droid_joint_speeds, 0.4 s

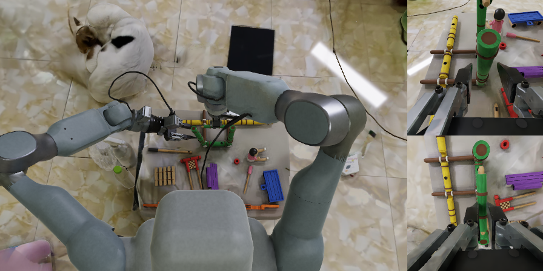R joints 75 84 -117 97 -93 34 42, 440 -51 203, 0 1 -100, -100 1 0, 11. L joints -37 -40 103 -95 -70 -12 38, 439 24 137, 0 -85 -53, -100 0 1, 33. Camera -4 -2 1285, 35 -1 -94, -1 -100 0

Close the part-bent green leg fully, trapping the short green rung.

[-0.08, 0.00, -0.01, 0.02, 0.01, 0.00, -0.10, 1.00, 0.06, -0.09, -0.02, 0.02, -0.01, 0.00, -0.08, 0.66]
